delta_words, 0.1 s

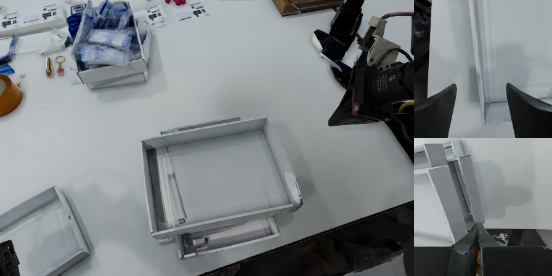R 253 442 287, -39 85 35, 91 41 2, 0. L -379 592 5, -37 91 -19, -51 -3 86, 61. Camera 703, 0 88 48, 100 0 0

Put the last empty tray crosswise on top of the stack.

R right 11 up 6 near 6 tipaway 2 tipright 2 L left 8 down 12 near 19 tipnear 4 ccw 3 tipleft 1 open 1
